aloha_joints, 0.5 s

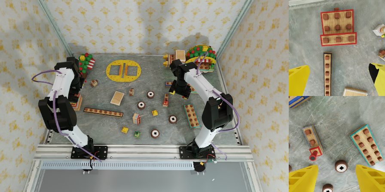R joints 20 100 87 -77 6 47, 303 -210 143, 3 -9 -100, -45 -89 7, 58. L joints 12 98 84 -74 -14 -77, 307 393 150, 1 25 -97, 100 -6 -1, 93. Camera -165 3 954, 49 -1 -87, 0 -100 1
[0.215, 1.707, 1.474, -1.297, -0.246, -1.344, 1.00, 0.342, 1.742, 1.516, -1.344, 0.097, 0.814, 0.63]

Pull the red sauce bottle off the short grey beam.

[0.215, 1.707, 1.474, -1.297, -0.246, -1.344, 1.00, 0.467, 1.869, 1.547, -1.261, 0.001, 0.691, 0.62]
